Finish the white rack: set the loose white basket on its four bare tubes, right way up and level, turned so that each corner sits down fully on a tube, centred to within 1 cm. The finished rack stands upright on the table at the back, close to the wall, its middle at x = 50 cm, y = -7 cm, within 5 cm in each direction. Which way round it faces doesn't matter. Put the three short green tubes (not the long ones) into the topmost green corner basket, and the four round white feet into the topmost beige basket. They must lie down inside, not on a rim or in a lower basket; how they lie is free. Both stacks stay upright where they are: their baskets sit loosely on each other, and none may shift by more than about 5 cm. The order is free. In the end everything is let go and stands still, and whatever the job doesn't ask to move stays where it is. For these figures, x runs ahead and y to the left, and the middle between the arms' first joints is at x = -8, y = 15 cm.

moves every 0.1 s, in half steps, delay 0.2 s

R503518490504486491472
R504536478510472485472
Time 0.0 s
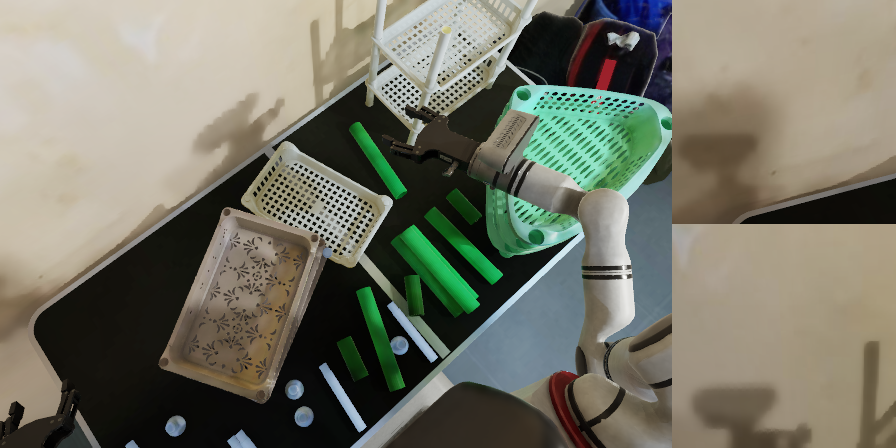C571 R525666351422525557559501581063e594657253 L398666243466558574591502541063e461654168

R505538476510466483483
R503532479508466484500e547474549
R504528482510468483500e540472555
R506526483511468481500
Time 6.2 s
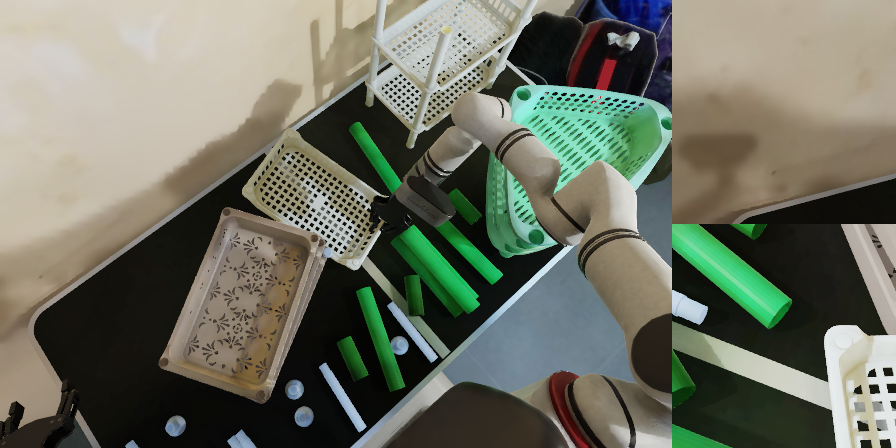C571 R519722321454583470418473550009e578636300 L398666243466558574591502541063e461654168

hold
hold
hold
hold
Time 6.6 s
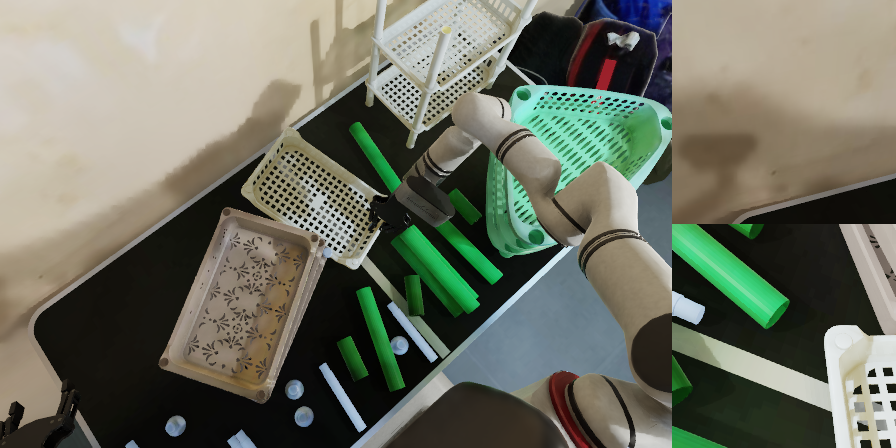C571 R518721322454583470418472550009e580636300 L398666243466558574591502541063e461654168

R516484512500514500492
R533468523500528500492
R540432515500518500492
R529400500
R518382500
R521384501
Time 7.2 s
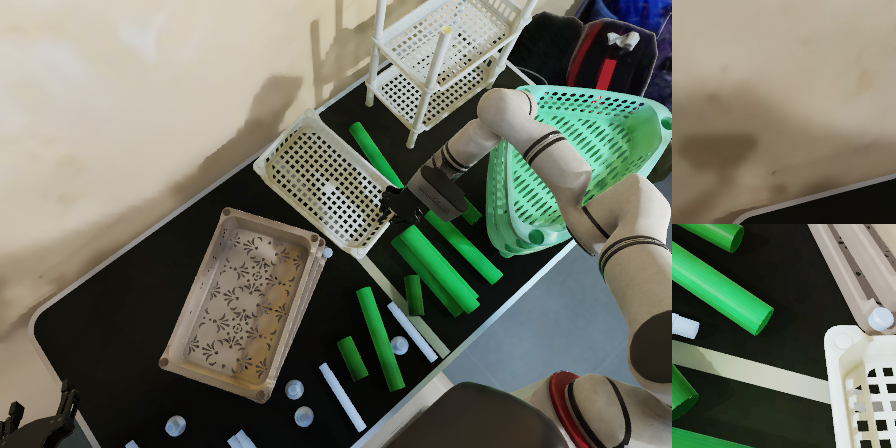C571 R523714324451583475425473560009e588638297 L398666243466558574591502541063e461654168

R521386501
R519384502
R520384505
R517380506
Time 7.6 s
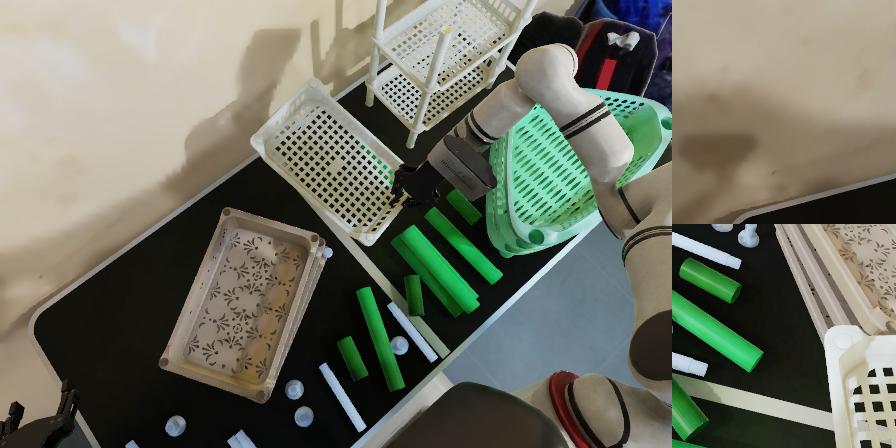C571 R526690323450583475425473560009e596631300 L398666243466558574591502541063e461654168

R516380508502504501492
R515380510502508501492
R515392510497520501492
R513400511496532503492
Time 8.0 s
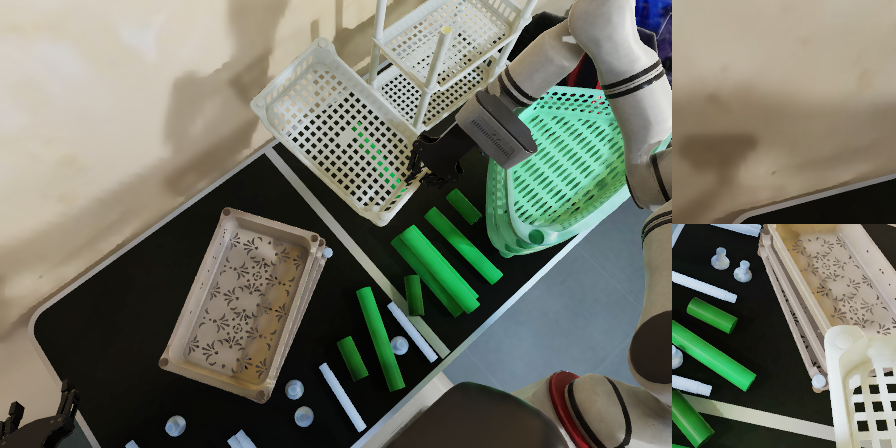C571 R530663324449583476427473563009e600618305 L398666243466558574591502541063e461654168

R514414513496536503492e541448493
R515422514495536502492e542446491
R514428518495538502492
R511432519496536503492
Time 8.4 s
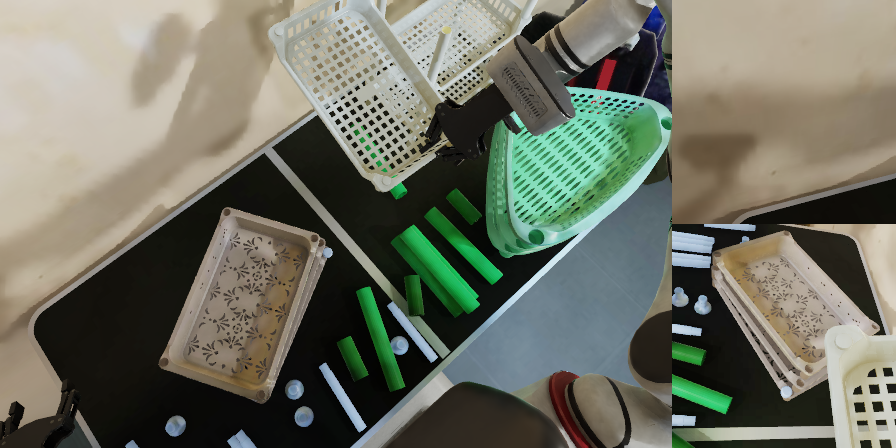C571 R533643326443581486445475580009e605608306 L398666243466558574591502541063e461654168

R511440519496536503492
R511444519495538502492
R511448523495536502492
R511450528496536503492
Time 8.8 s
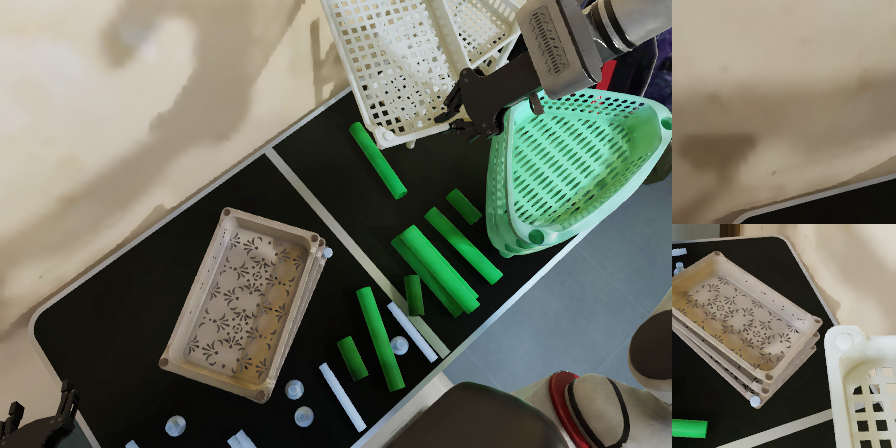C571 R535630330440580499470479593009e610600304 L398666243466558574591502541063e461654168

R510456534496538503492e517458488
R511460537495536502492e512458488
R512472544495538502492
R509482551495538502492
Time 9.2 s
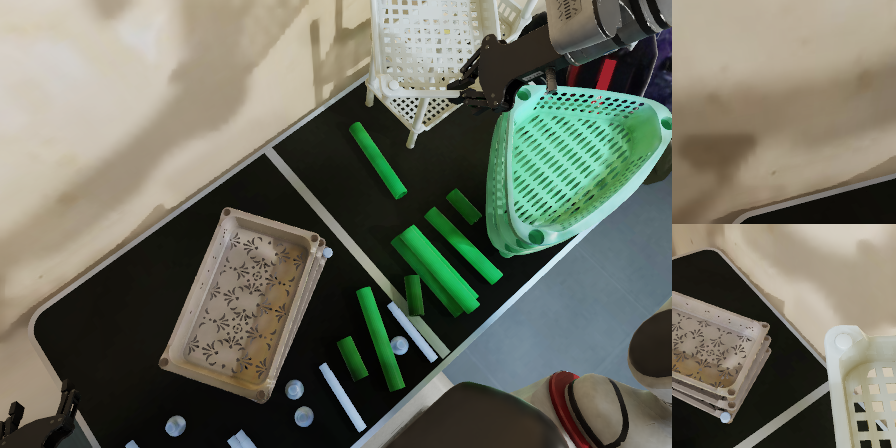C571 R536622335439579510495483598009e613594302 L398666243466558574591502541063e461654168

R509494555496538500492
R506496556496538503492
R505498558496536503492
R506500561495536502492
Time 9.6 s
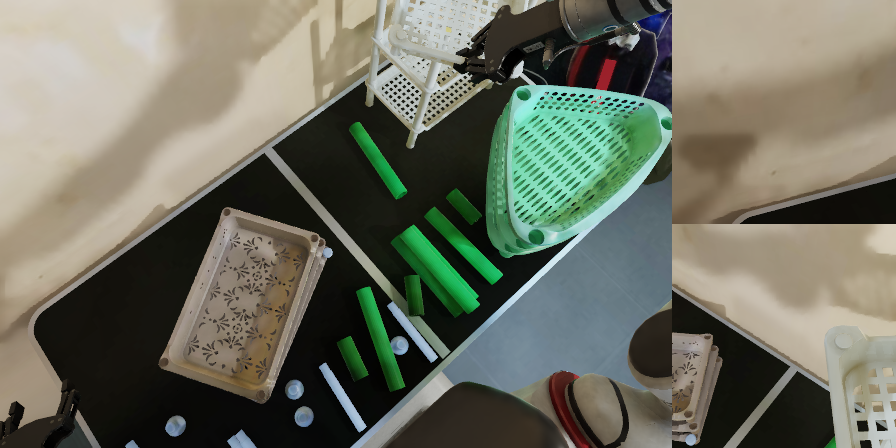C571 R539619346444579524527489596009e614589301 L398666243466558574591502541063e461654168

R504500566495538502492
R502504570496538503492
R500506569496534503492
R497508561496530503492
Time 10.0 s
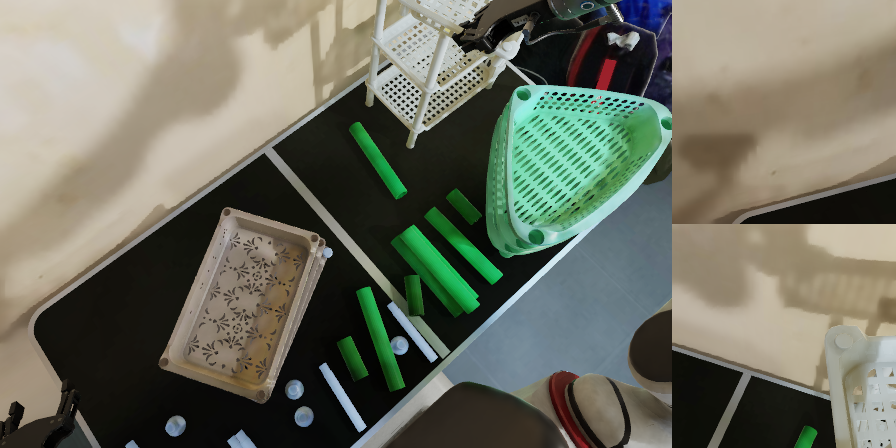C571 R541621359451580535553495585009e611587303 L398666243466558574591502541063e461654168

R495502538499518502492
R494502530499512502492
R495506533499514502492
R494508530499512502492
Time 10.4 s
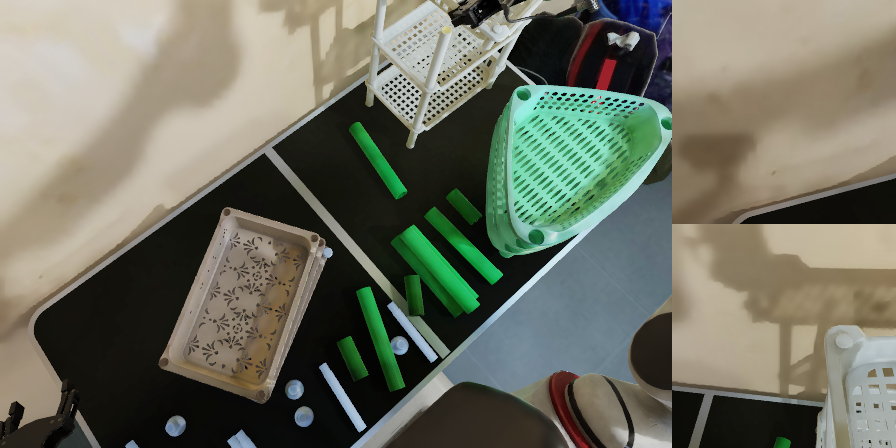C571 R541623369458581542567497574009e607586305 L398666243466558574591502541063e461654168

R494504526499510502492
R495502520499508502492
R495500515499506502492
R496502513499506502492
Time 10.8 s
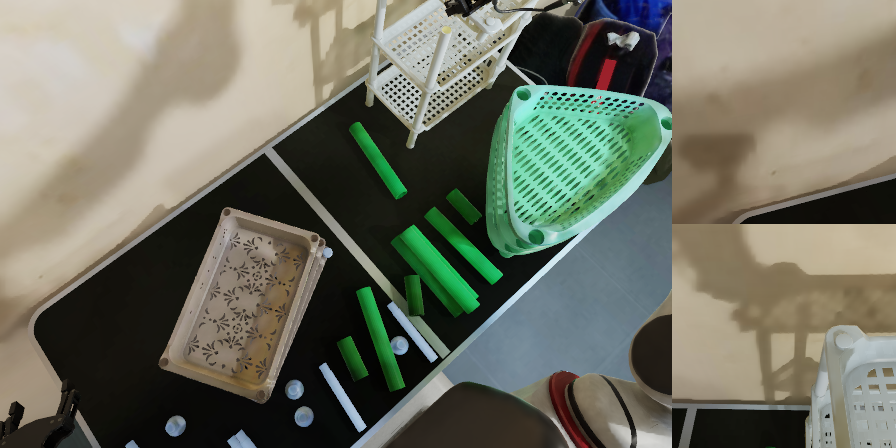C571 R541625375461581544574499568009e603586307 L398666243466558574591502541063e461654168

R496502513500506500492
R496504513500506500492
R495502515501506503492
R497500510
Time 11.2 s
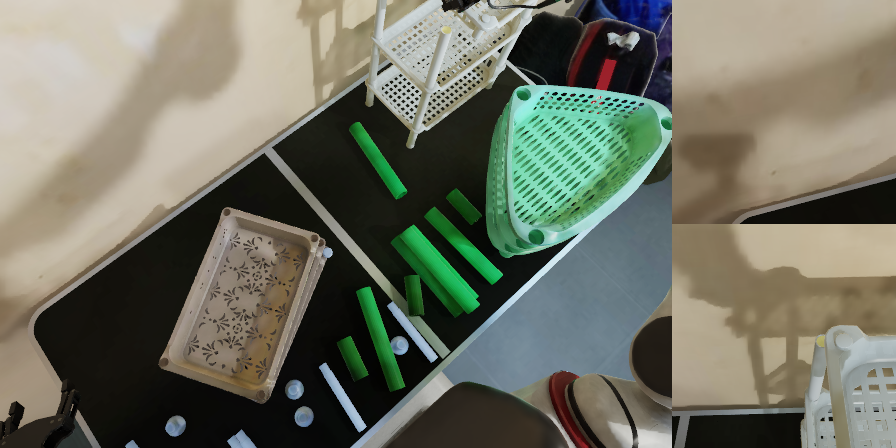C571 R540626378463581545576499564009e601586308 L398666243466558574591502541063e461654168

R498498504
hold
hold
hold
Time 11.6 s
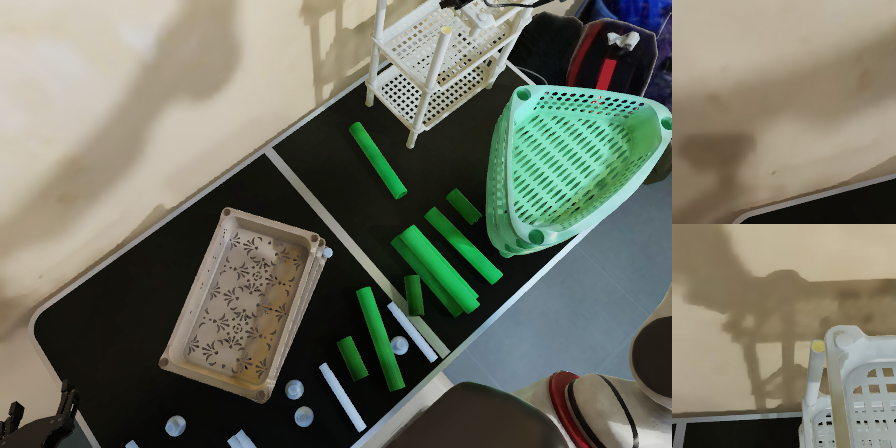C571 R540626379463581546578500563009e601587309 L398666243466558574591502541063e461654168

hold
R479504516
R458512531500498500492
R457514530
R465514526
R481516517
R489518508
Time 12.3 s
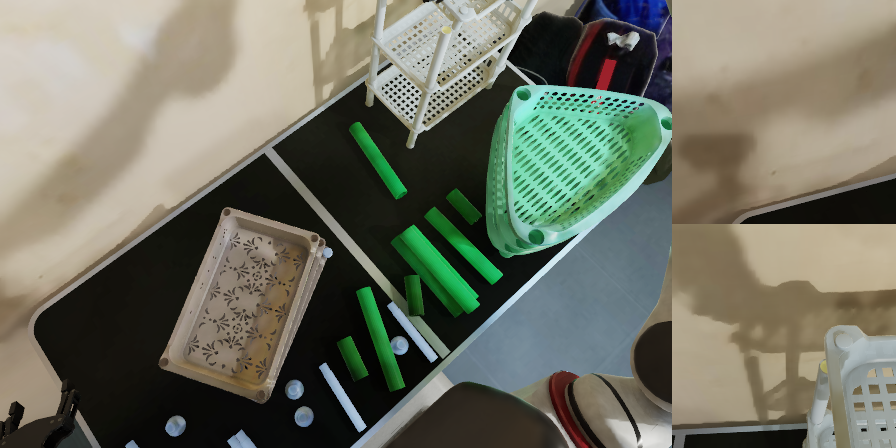C571 R534629385463581546577500563009e594588311 L398666243466558574591502541063e461654168

R496516503
R502516501
R507512495
R511506490
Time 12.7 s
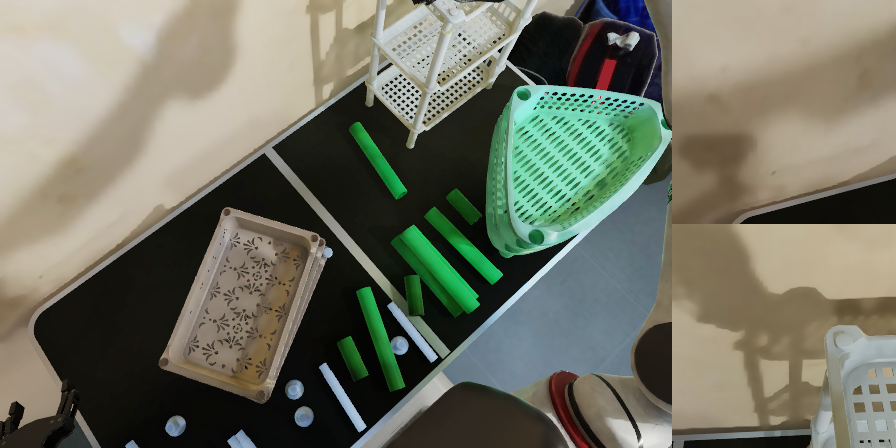C571 R532632386462581546577500564009e591589312 L398666243466558574591502541063e461654168

R508506493495500496492
R503506499490500493492
R495506502490500493492
R493506501491500491492
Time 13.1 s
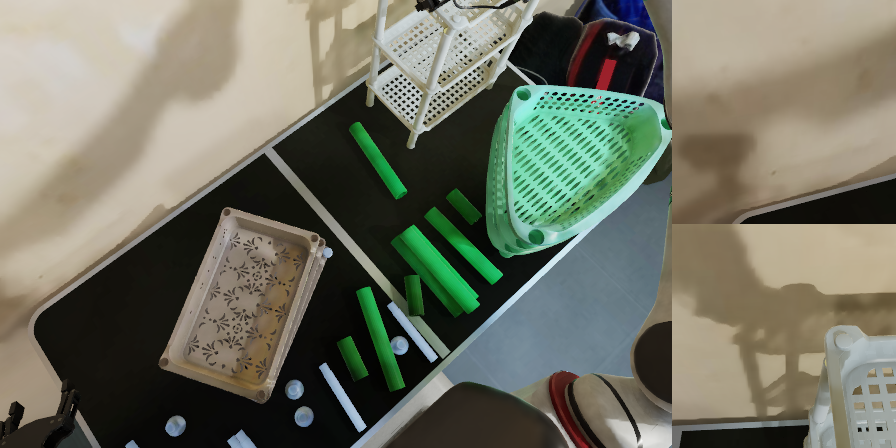C571 R533634385464582545577500563009e592590312 L398666243466558574591502541063e461654168

R493514501494498495492
R490516502
R495512502
R502512501
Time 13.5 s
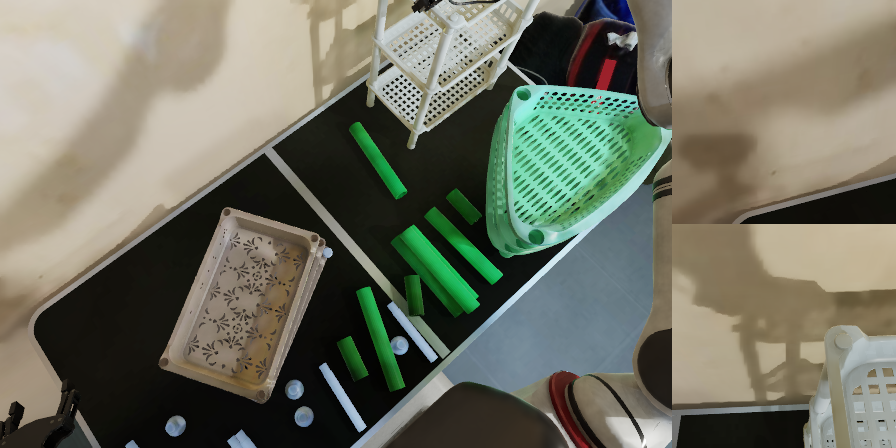C571 R532636386468586539577500564009e584587313 L398666243466558574591502541063e461654168

R502514501
R503516499
R500512500
R500512500
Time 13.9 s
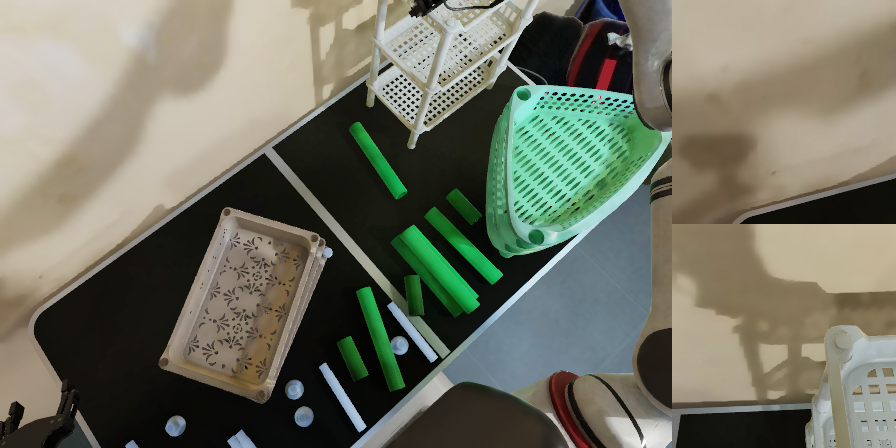C571 R532639386468586539577500564009e584588313 L398666243466558574591502541063e461654168

R500512500
R503508499
hold
hold
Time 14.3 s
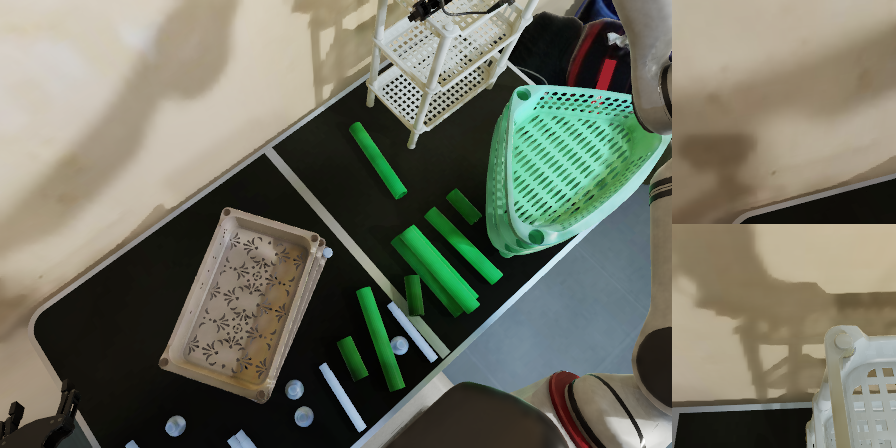C571 R532641386468586539577500564009e585590313 L398666243466558574591502541063e461654168

hold
R500500500500502500524
R500500500500502500524
R502500501500500500518
hold
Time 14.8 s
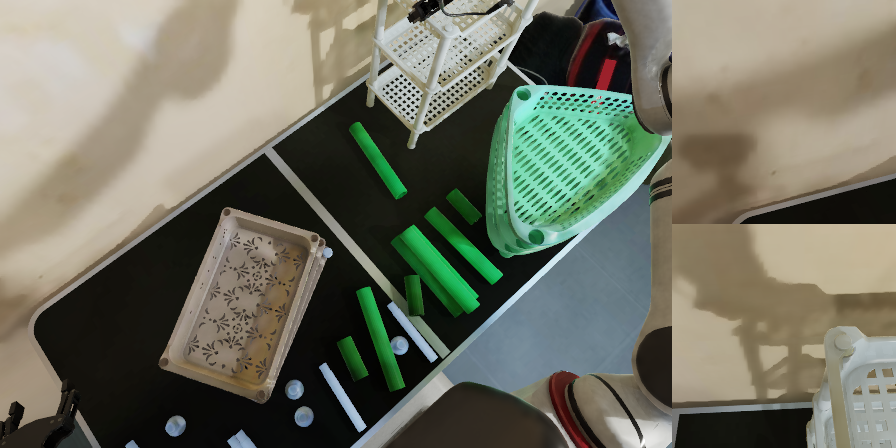C571 R532641386468586539577500563021e585590313 L398666243466558574591502541063e461654168

hold
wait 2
R515464483
R527428467
R539432461497508507525
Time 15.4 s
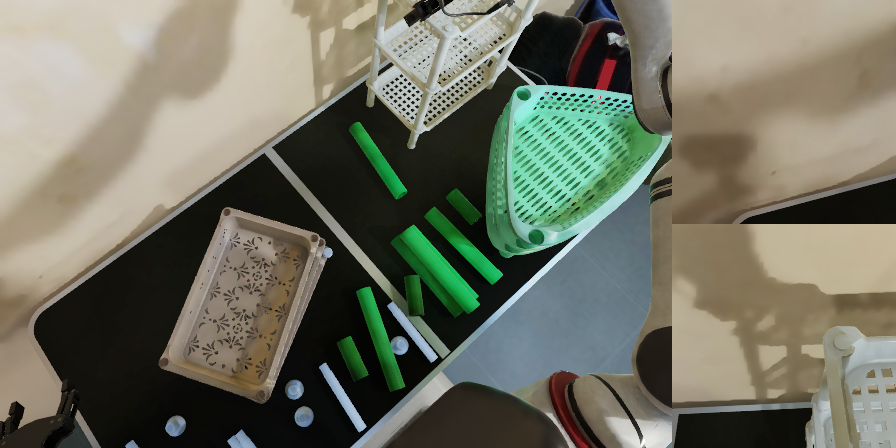C571 R532640385468586539577500563031e586590313 L398666243466558574591502541063e461654168

R545458457493516514525
R559484460490518517515
R562492463490518520500
R568508470488524521500
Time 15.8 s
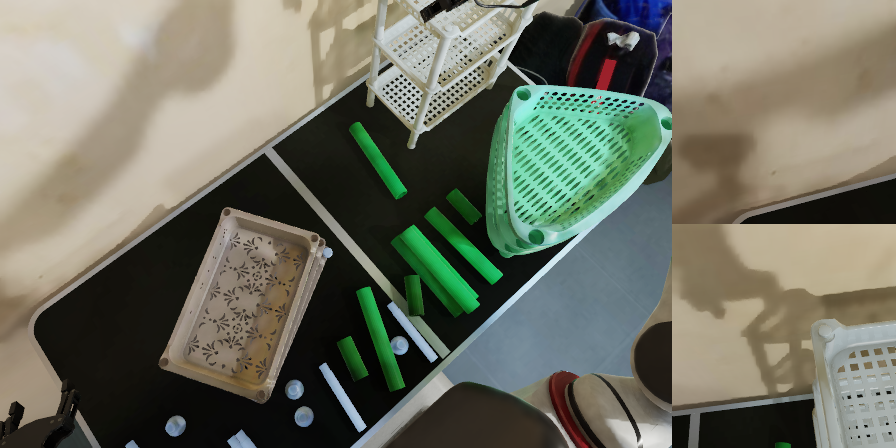C571 R539629377463585538581509558054e596586310 L398666243466558574591502541063e461654168

R569520478487524523500
R564532487487524523500
R557540492486526524500
R549544495485526526500
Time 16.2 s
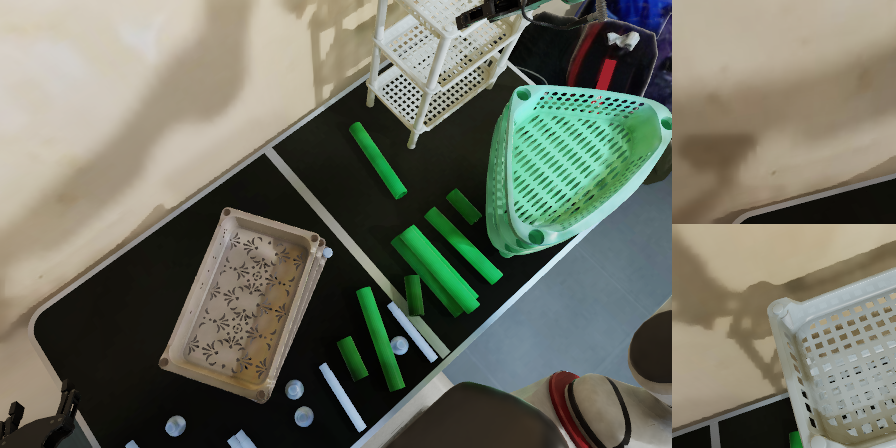C571 R552630372455581538586528543056e612591303 L398666243466558574591502541063e461654168

R546544498484526528500
R538542500484526528500
R536542504485526526500
R533542505487526527500
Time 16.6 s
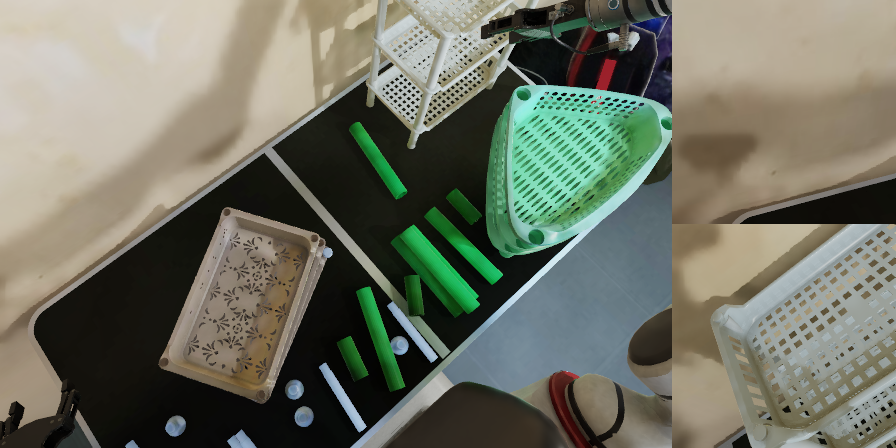C571 R562637372447575540585548523056e621600295 L398666243466558574591502541063e461654168

R533544505486526529500
R532546507486524529500
R531546508486526529500
R531548510486526529500
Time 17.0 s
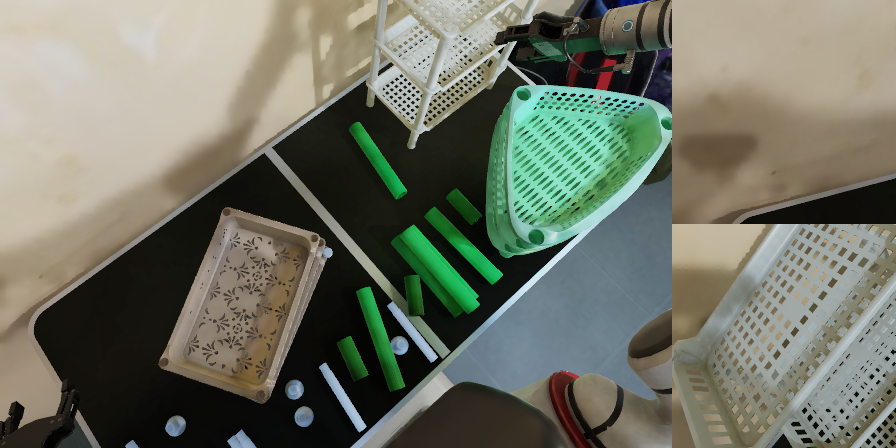C571 R569645373441568544576565502056e624610289 L398666243466558574591502541063e461654168

R530552512484526528500
R527556517485524526500
R524556520487524527500
R511554523490522526500
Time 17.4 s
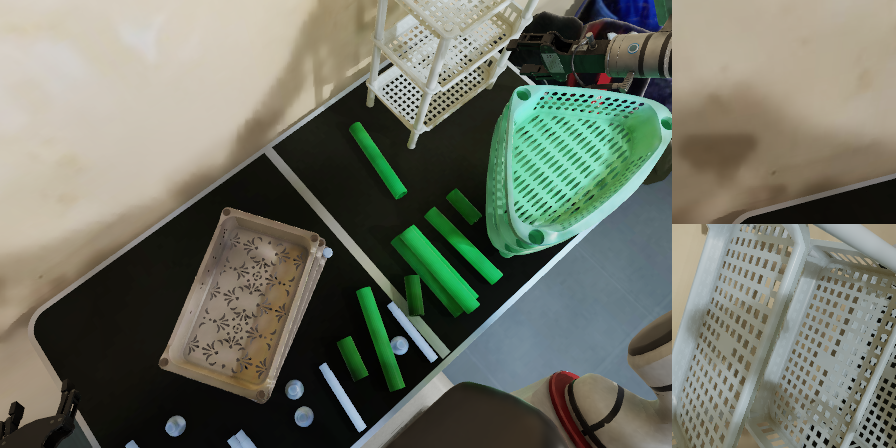C571 R576655376437560549560578482056e624619285 L398666243466558574591502541063e461654168

R500546522492516521500
R496534518493512514500
R490522517495508511500
R485518517497506510500
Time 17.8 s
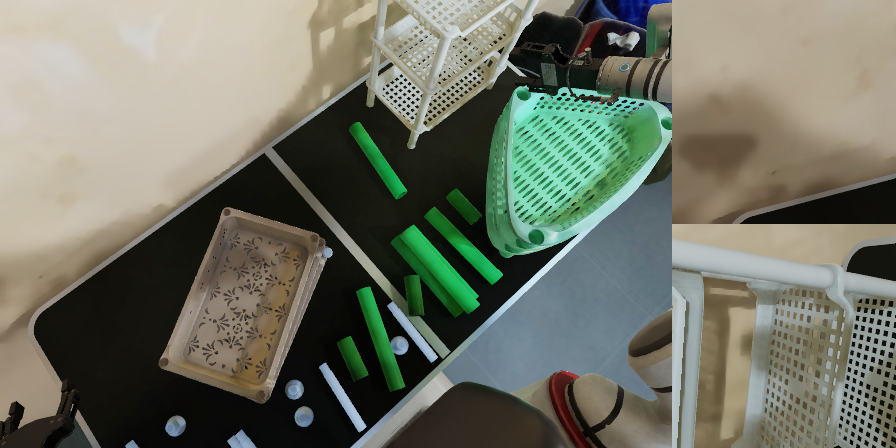C571 R580665380436554554545584469056e621625284 L398666243466558574591502541063e461654168

R484516515498504508500
R486512511497504507500
R487508509497504505500
R488510507497504505500
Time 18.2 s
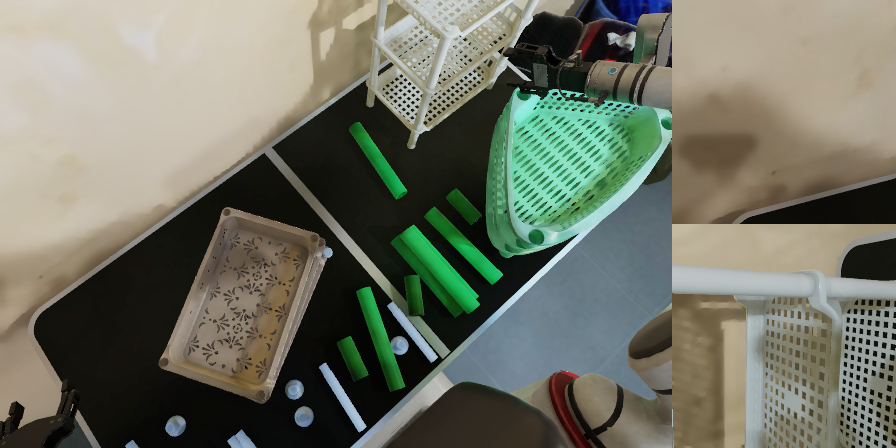C571 R578670384435551556537586464056e618628286 L398666243466558574591502541063e461654168

R488512507497502505500
R490508506
R491502505499502502500
R491502505
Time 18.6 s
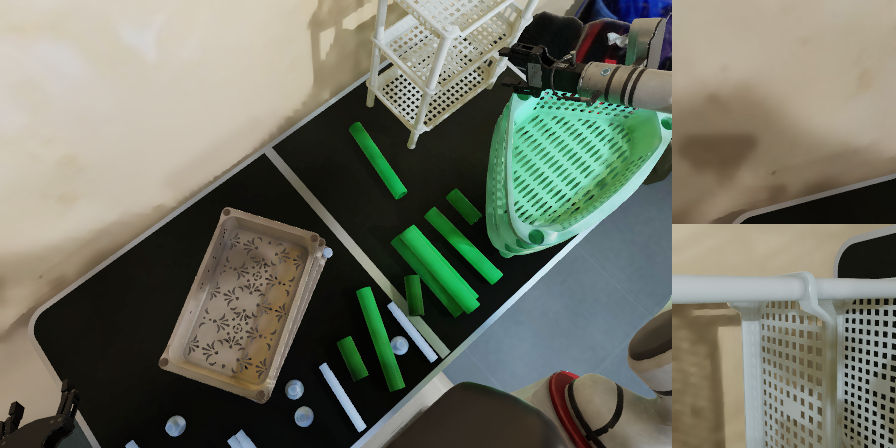C571 R577672385435550557533586462056e617629287 L398666243466558574591502541063e461654168

R494504499
R496504498
hold
hold
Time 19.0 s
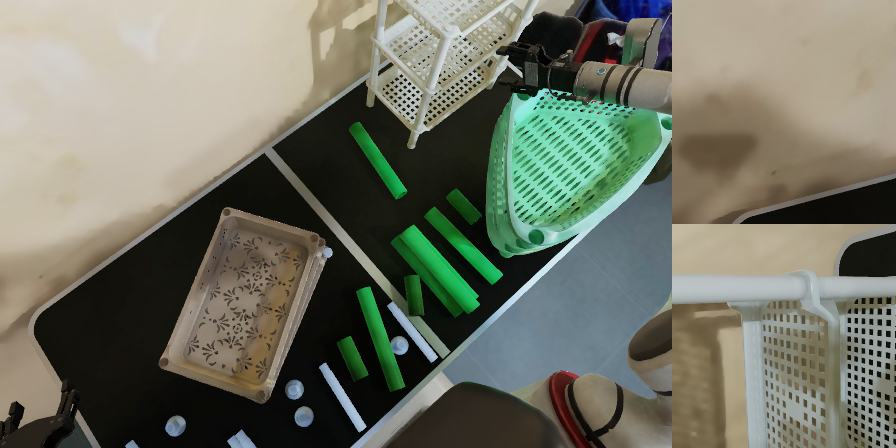C571 R576672386436550558532586461056e616629287 L398666243466558574591502541063e461654168

hold
R482514514
R469522527
R462518528501498503500
R476508517
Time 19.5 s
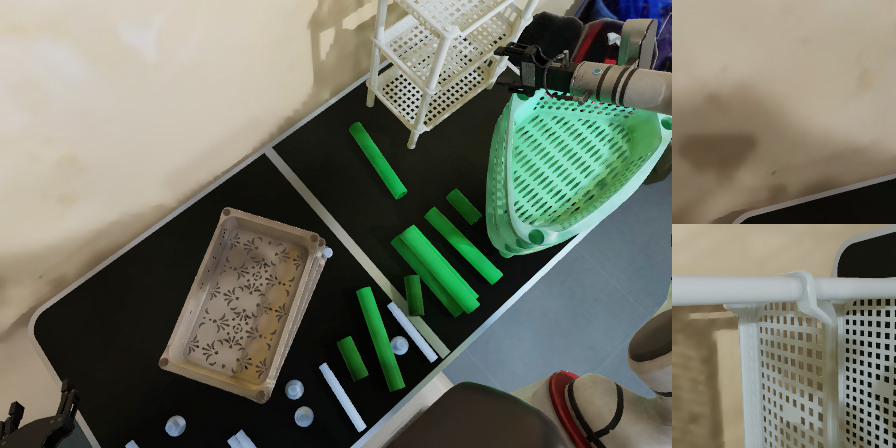C571 R575674388436550558532586461056e615629289 L398666243466558574591502541063e461654168

R481506513
R481508515
R481508513
R484504510
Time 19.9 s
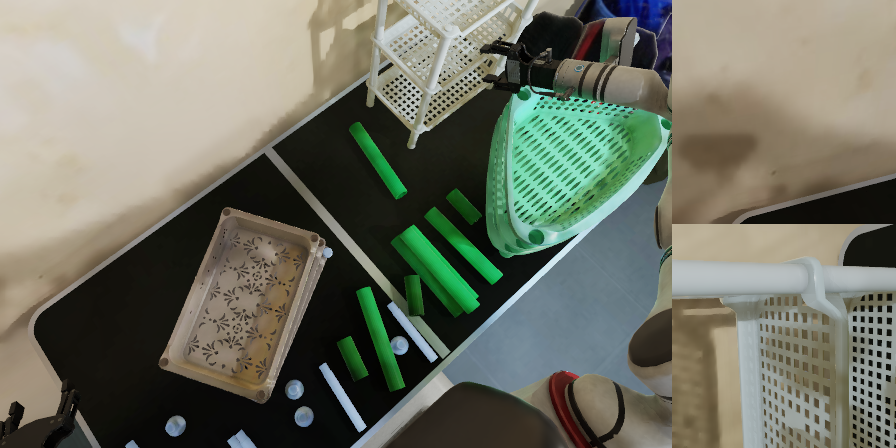C571 R570677392435550558532587461056e610629293 L398666243466558574591502541063e461654168

R486504511
R489506510
R489504510
R488502512
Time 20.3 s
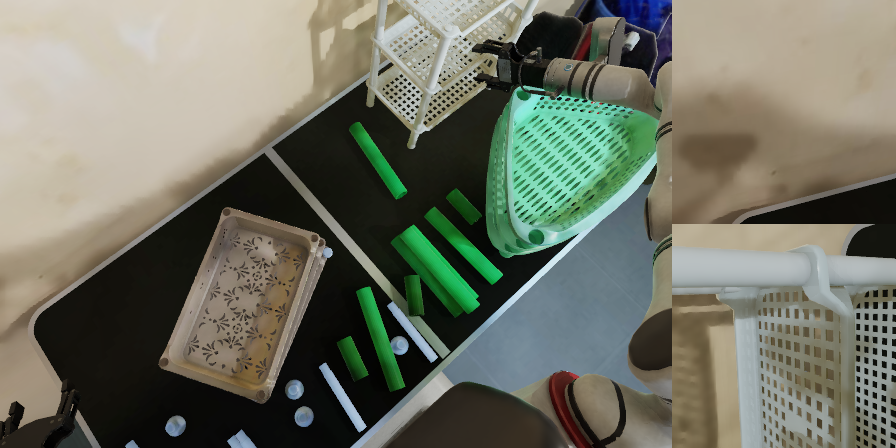C571 R567679394435550558532587461056e607628296 L398666243466558574591502541063e461654168

R491498509
R496496505500498500460
R499496502500500500460
R496492503500500500460
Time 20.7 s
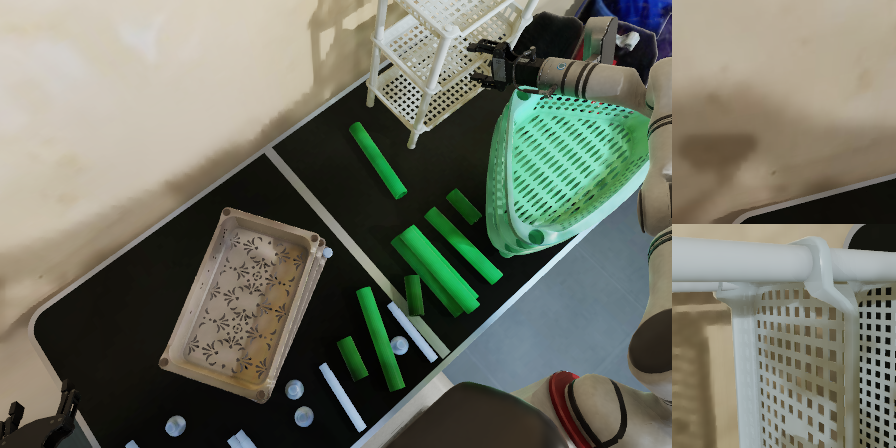C571 R566680395435550557532586461049e605627298 L398666243466558574591502541063e461654168

R500498500500500500476
R500500500500500500479
R500500500500500500479
R500500500500500500479
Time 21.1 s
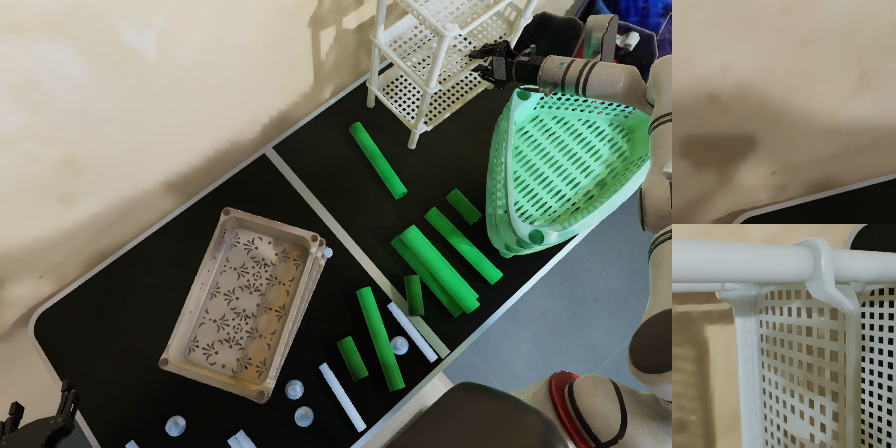C571 R566680395435550557532587461022e605627298 L398666243466558574591502541063e461654168

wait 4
R500490500
R500480500
R495456496
R491436491
R476442480
R466456470
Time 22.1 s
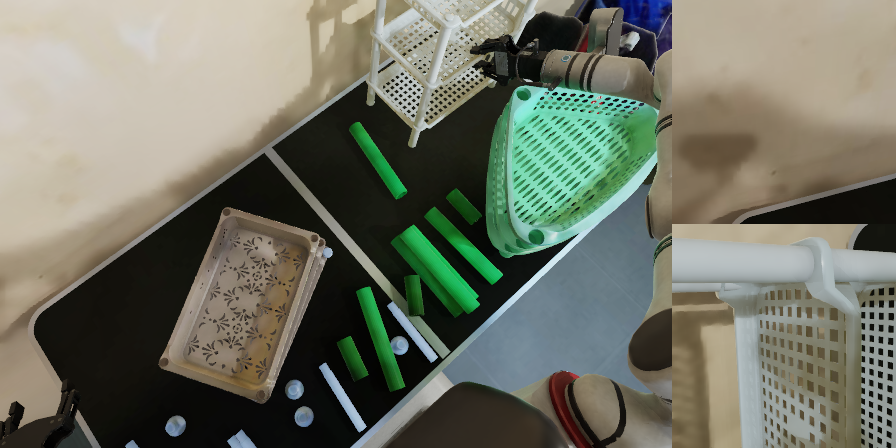C571 R565674394435550557531586460022e608628295 L398666243466558574591502541063e461654168

R451476463
R447490463
R447496463
R446496465
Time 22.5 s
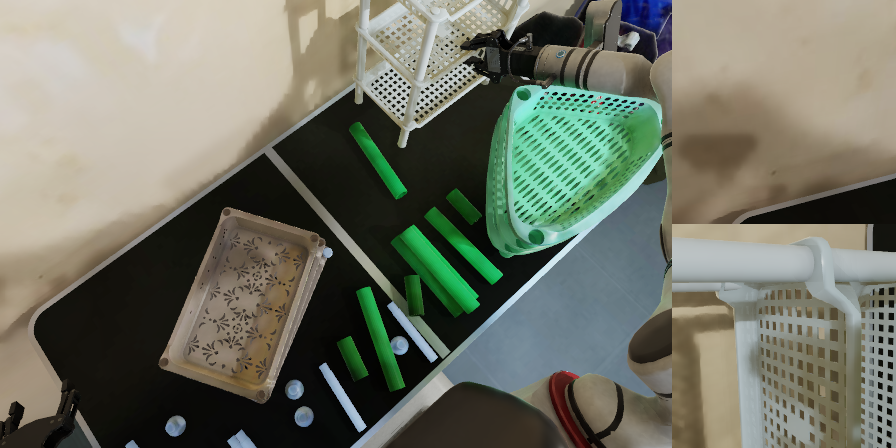C571 R556666388435550557532586460022e613631288 L398666243466558574591502541063e461654168

R444496464
R443494466
R442492468
R440492467
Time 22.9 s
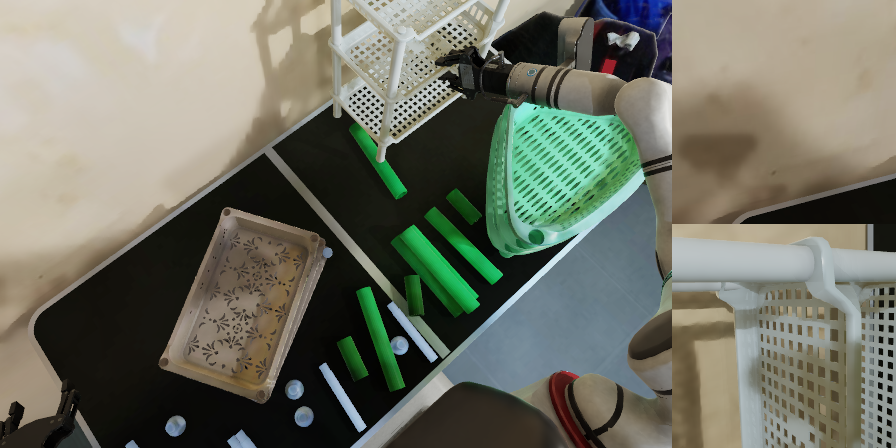C571 R544666380435551557532586460022e614636283 L398666243466558574591502541063e461654168

R441494465
R442494468
R440494467
R438490468
